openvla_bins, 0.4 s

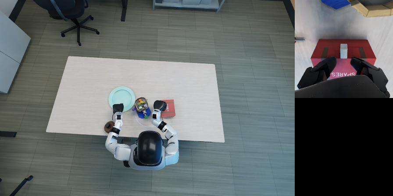R 109 79 1075, 34 27 90, -7 -95 31, 27, tips -9 65 130, -10 98 129, -47 41 57. L -232 119 1117, -17 39 90, 12 -90 42, 71, tips 8 43 124, 9 128 131, 45 46 56. Camera 1132, 1 -32 -95

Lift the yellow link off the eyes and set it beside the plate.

119 129 128 127 128 128 100 128 127 128 128 129 128 128 128 128 135 115 92 127 135 138 182 128 128 128 128 128 128 128 128 128
